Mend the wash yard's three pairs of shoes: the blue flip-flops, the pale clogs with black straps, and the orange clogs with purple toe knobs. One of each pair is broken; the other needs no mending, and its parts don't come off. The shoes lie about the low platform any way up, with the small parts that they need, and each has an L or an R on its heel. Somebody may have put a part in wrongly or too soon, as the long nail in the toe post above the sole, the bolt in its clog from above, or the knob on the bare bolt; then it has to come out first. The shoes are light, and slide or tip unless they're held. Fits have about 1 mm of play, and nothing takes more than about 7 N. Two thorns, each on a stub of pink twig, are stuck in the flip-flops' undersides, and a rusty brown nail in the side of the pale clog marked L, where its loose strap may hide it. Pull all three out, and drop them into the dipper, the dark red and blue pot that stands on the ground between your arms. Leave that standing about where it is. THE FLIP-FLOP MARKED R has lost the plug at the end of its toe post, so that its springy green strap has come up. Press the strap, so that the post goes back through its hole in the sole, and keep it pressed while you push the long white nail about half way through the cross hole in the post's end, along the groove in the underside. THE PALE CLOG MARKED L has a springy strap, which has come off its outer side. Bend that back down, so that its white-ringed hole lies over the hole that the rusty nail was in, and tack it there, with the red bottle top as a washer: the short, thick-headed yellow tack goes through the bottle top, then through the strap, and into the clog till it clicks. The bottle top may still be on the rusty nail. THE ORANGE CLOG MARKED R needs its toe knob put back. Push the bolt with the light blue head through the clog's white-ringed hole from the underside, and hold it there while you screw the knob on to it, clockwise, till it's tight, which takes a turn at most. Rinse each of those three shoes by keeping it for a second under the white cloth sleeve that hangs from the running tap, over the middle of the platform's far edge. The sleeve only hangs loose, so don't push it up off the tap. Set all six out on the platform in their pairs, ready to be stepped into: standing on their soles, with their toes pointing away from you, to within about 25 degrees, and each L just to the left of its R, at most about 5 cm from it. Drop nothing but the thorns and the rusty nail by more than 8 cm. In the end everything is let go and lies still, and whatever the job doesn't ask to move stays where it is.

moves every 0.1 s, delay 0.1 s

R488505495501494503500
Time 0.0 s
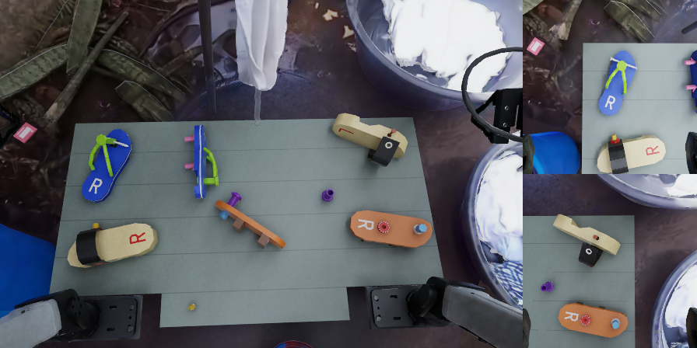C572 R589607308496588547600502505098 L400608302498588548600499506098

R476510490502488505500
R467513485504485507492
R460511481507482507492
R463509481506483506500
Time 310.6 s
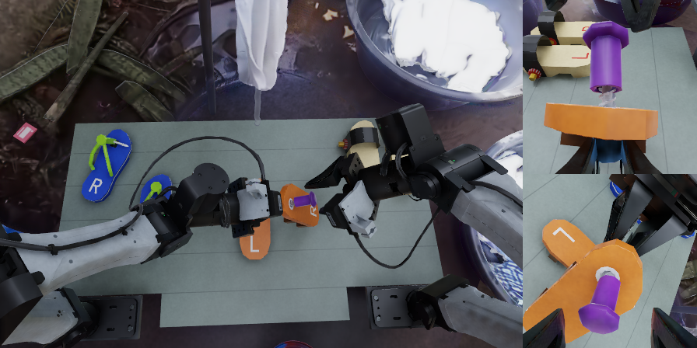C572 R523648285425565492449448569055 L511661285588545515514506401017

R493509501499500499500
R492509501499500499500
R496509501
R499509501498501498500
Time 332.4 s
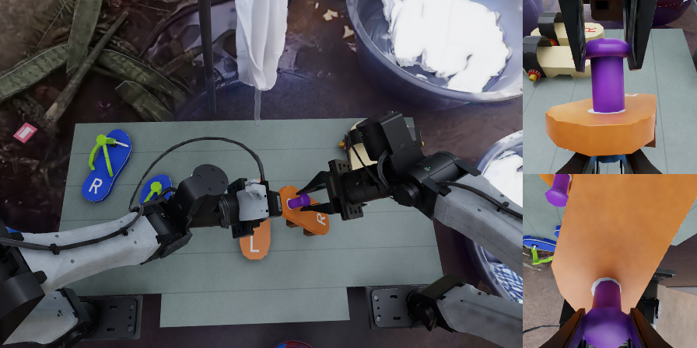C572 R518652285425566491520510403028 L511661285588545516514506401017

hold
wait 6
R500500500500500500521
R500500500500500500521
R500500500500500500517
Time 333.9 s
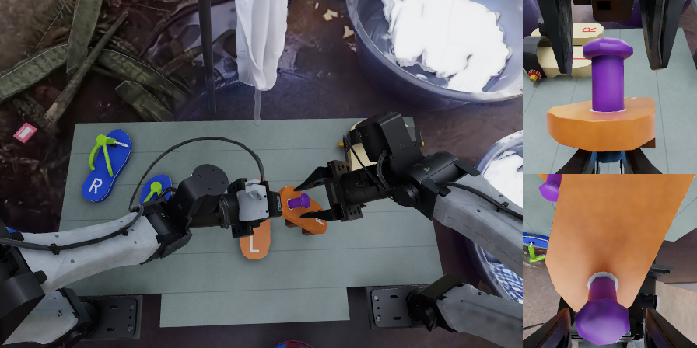C572 R517652284424564490523512403047 L511661285588545516514507401017

R502502503550460505500
R502502503558453505500
R502502503561450506500
R502502503563449506500
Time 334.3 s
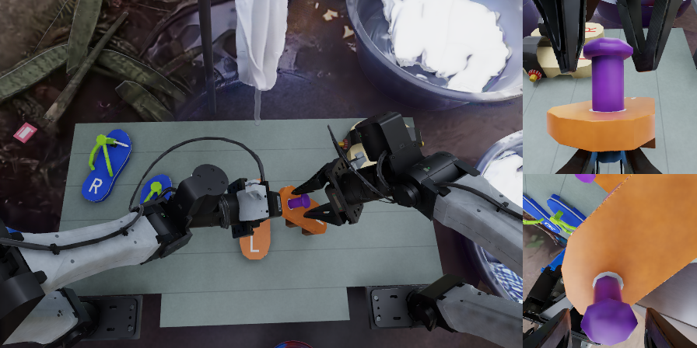C572 R517652284424565491555555438047 L511661285588545516514507401017

R502502502564448506500
R502502502564448506500
R502502502547462504460
R502501502529476503460
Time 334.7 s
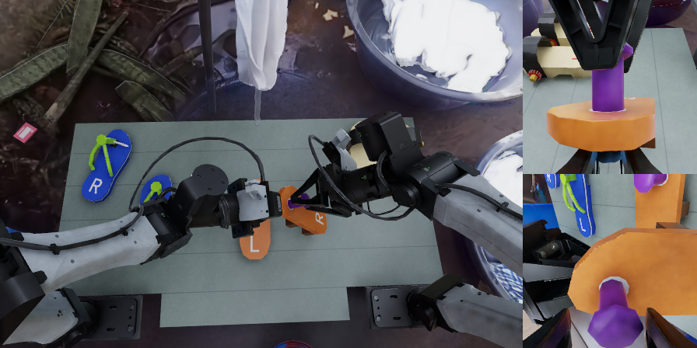C572 R518653284426567492566575507029 L511661285588544516514507401017

R499498500515487503472
R499498500508493503472
R499498500504496502472
R499498500503497502490
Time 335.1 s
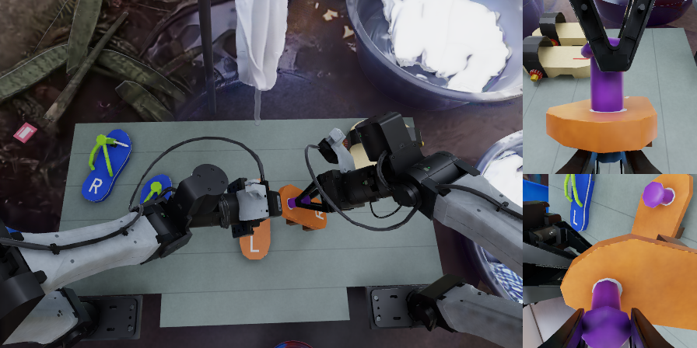C572 R518653285426566492564574522029 L511661285588545516515507401017

R499498500
R499498500
R499498500
R499498500
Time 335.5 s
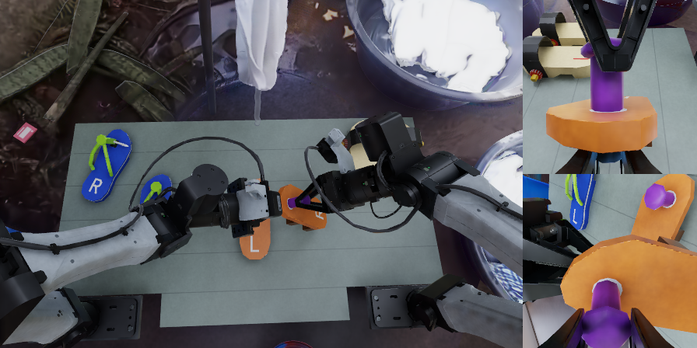C572 R518653285426566492563574525029 L511661285588545516515507401017

R499498500
R499498499
R499498499
R499498499
R499498499
R498499499493505501490
R499499499488510500490
R499499499482514499490
R499499498480516499490 L500500498
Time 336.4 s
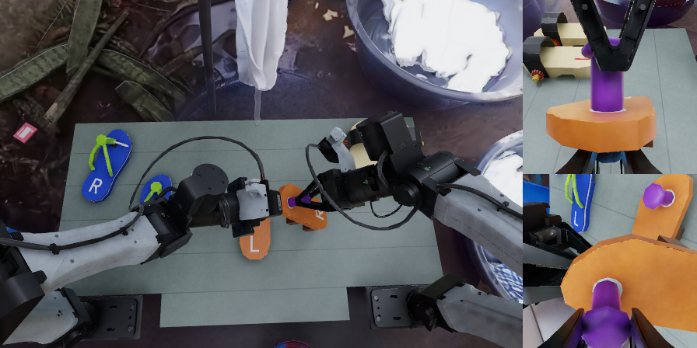C572 R518653285425566493565575516029 L511661285588545517515507401017

R499499499479517498490 L500501498
R499500498478518498490 L500501498
R499500499478518498490 L500501498
R499500499477519498490 L500501498
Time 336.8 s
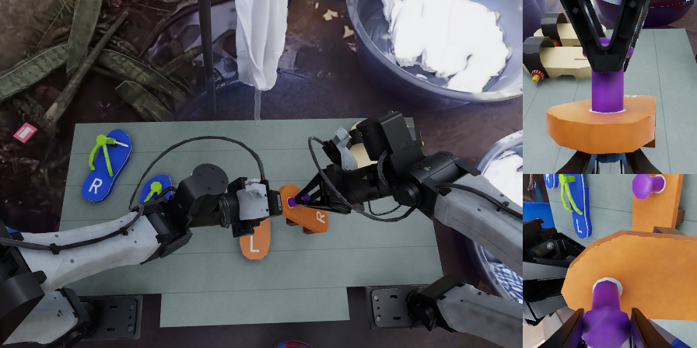C572 R518653285425566492566574491029 L511661285588544517515507401017

R498501498477519498490 L499501498
R497502498477519498490 L499501498
R496504498477518498490 L499501498
R496503498477518497490 L500501498
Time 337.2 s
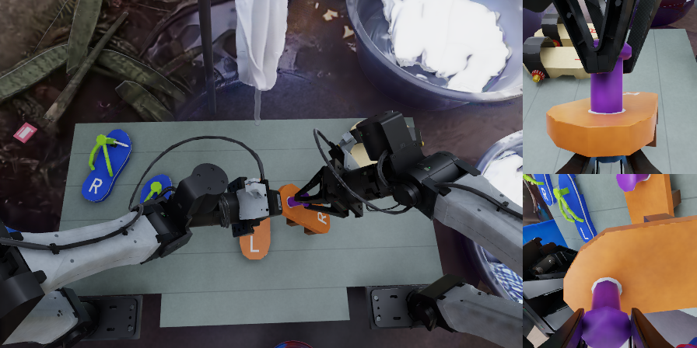C572 R518653285425565493563569465029 L511661285588544517515507401017

R497503497477518497490 L500501497
R498501497477518497490 L500500497
R498501497477518497490 L500500497
R498501497476519497490 L500500497
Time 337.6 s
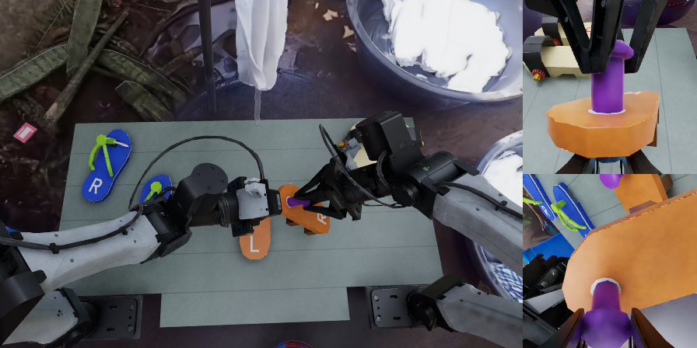C572 R517653285425565492558559444029 L511661285588545516515507401017

R500500500500500500490 L500500498
R500500500500500500490
hold
hold
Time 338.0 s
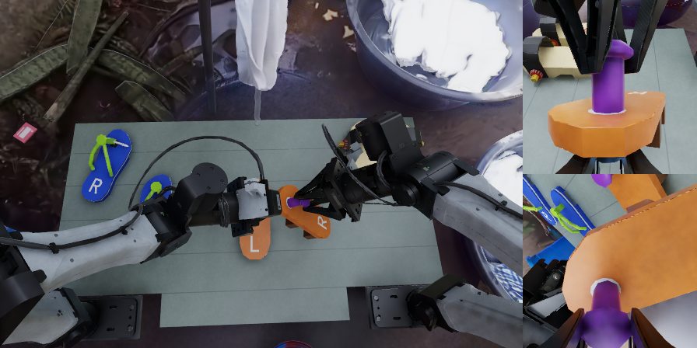C572 R517653285425565492556557440029 L511661285588544516514506401017

hold
R500500500494505499490
R500500500488510498490
R500500500482515498490
R500499500477519497490
R500500500500500500490
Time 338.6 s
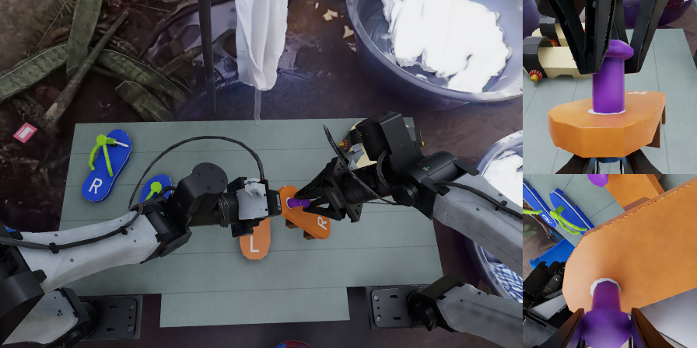C572 R517653285425565491553552433029 L511661285588544515514505401017

R500500500500500500490
hold
hold
hold
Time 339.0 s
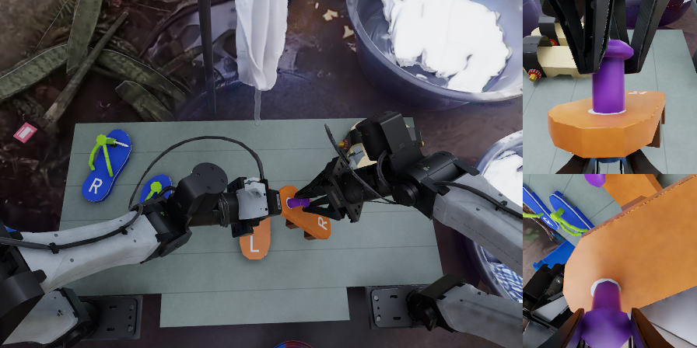C572 R517653285425565492552552433029 L511661285588544515515505401017

R500500500500500500528
R500500500500500500528
R501501500499500499522
R504505500499502496500 L497501504
R504506502500502496500 L497501505
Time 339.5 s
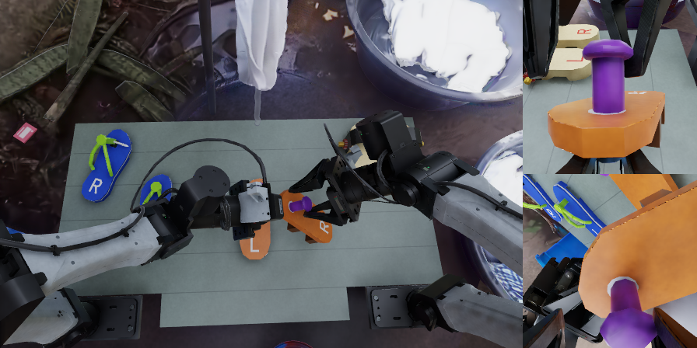C572 R516651284422562490552553433056 L512661283589544514512506401017

R504505503501502496500 L497501505
R503502502502501497500 L497501505
R502498502503499499500 L498501503
R505484507507498503500 L499500500
